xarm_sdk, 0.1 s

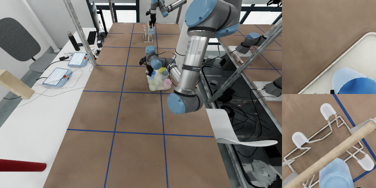R 281 -666 167, 0 0 -100, -55 -84 0, 71. L 315 245 104, -7 -9 -99, -50 -86 11, 3. Camera 377 1054 914, 3 -58 -82, -100 -4 -1
right.set_servo_cartesian([280.6, -665.8, 167.4, -179.8, -0.1, -33.3])
right.set_gripper_position(688)
left.set_servo_cartesian([315.4, 245.2, 103.6, 173.7, 0.8, -30.3])
left.set_gripper_position(33)

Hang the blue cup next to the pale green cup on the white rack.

right.set_servo_cartesian([287.0, -650.3, 205.4, -177.8, -0.1, -36.4])
right.set_gripper_position(706)
left.set_servo_cartesian([328.8, 219.8, 152.9, 170.5, 7.9, -29.1])
left.set_gripper_position(2)
